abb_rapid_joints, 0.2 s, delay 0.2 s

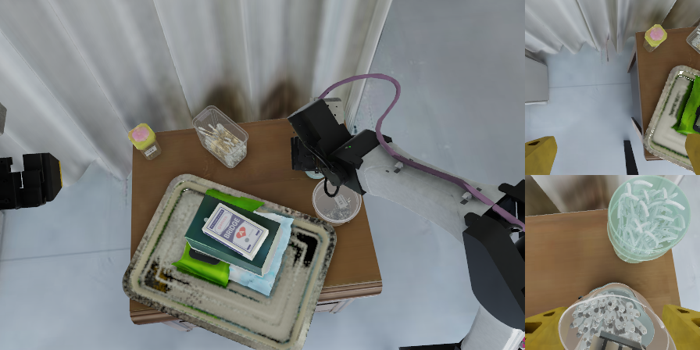R joints 34 109 74 -26 19 30, 406 -103 79, 56 -2 -83, -2 -100 1, 67. L joints 12 77 98 -82 5 11, 278 355 314, 49 0 -87, 0 -100 -1, 94. Camera 16 26 847, 41 -1 -91, -7 -100 -2
T_ROB_R: MoveAbsJ [34.1,109.1,74.2,-26.3,19.1,30.0], vmax, fine, tool0;
T_ROB_R: g_MoveTo 67.1;
T_ROB_L: MoveAbsJ [12.2,77.2,98.0,-82.3,5.4,11.1], vmax, fine, tool0;
T_ROB_L: g_MoveTo 94.3;

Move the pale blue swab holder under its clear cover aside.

T_ROB_R: MoveAbsJ [33.9,109.3,71.9,-23.0,18.2,28.8], vmax, fine, tool0;
T_ROB_R: g_MoveTo 62.5;
